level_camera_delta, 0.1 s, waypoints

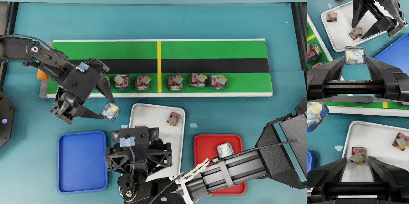R -38 664 101, -4 71 70, 100 -1 7, 39. L -117 592 159, 57 75 -34, -51 -1 -86, 42. Camera 685, 0 96 28, 100 0 0

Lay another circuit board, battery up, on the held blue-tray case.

R500500500501501500461 L500499499500500499458
